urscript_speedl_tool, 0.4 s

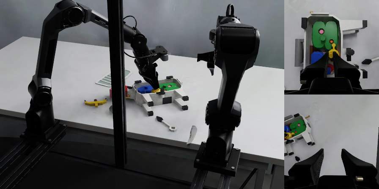R 266 557 1161, 7 88 47, 99 0 -15, 44. L 47 665 1271, 40 91 14, 30 1 -95, 10. Camera 740, 0 49 87, 100 0 0

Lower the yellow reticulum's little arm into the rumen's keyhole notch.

speedl(in_tool([0.000, 0.000, 0.000, 0.00, 0.00, 0.00]), a=5) # right
rq_move(145) # right
speedl(in_tool([0.022, -0.005, -0.047, 0.00, 0.01, 0.00]), a=5) # left
rq_move(255) # left
